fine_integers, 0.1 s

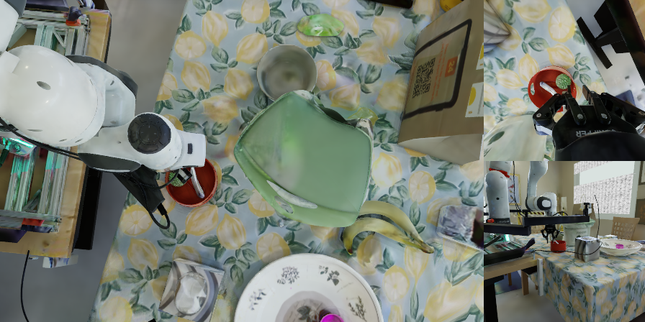R 318 -73 74, -3 0 -100, -76 65 2, 35. Camera 499 -223 1265, -1 14 -99, 100 10 0
31781,-7304,7376,13047,-28284,-143,3470

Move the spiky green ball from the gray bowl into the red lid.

32324,-6915,6673,13185,-28496,-30,3428
